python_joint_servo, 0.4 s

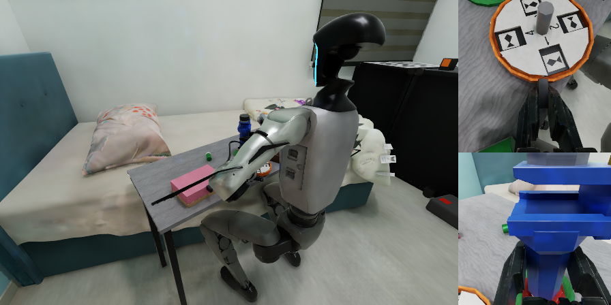R joints -20 -35 23 0 28 4 17, 355 -32 182, 74 67 -5, 68 -74 3, 40. L joints -4 57 -45 -36 -36 26 0, 180 64 109, 43 -60 -68, -83 -56 -2, 10. Camera -272 501 563, 70 -51 -49, -59 -81 0
right.servo_j([-0.343, -0.616, 0.401, -0.009, 0.496, 0.066, 0.302])
right.gripper.move(0.040)
left.servo_j([-0.061, 0.992, -0.784, -0.632, -0.625, 0.448, -0.002])
left.gripper.move(0.010)

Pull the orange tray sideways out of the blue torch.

right.gripper.move(0.000)
left.servo_j([-0.054, 0.982, -0.813, -0.615, -0.611, 0.431, -0.017])
left.gripper.move(0.000)
